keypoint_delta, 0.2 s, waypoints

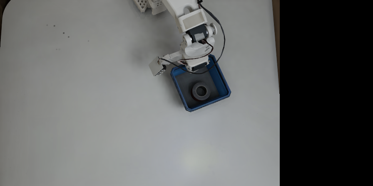R 120 649 172, 7 98 -17, -36 18 91, 2. Camera 713, -1 98 18, 100 1 0

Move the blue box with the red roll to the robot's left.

R544501518511501507508499496
